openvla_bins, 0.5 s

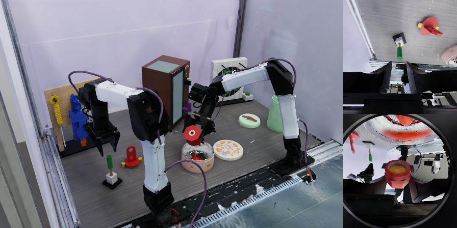R 85 77 1189, -43 86 -27, 86 30 -41, 67. L -236 133 1106, -6 81 58, 83 -28 48, 42. Camera 853, 0 -85 -52

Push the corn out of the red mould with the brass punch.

128 128 128 128 128 128 75 128 157 146 129 126 128 121
